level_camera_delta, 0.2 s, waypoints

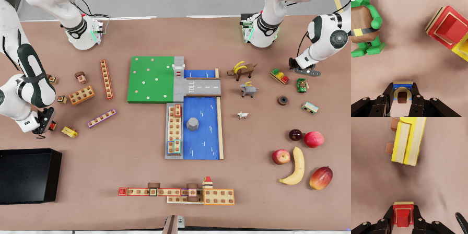R -665 1032 318, 0 100 0, -24 0 -97, 31. L 653 1030 653, 6 97 25, -97 0 25, 31. Camera 1047, -2 94 33, 100 2 0

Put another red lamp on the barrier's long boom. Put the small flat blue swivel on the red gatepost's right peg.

R500500502500500500469 L500500500500500500469
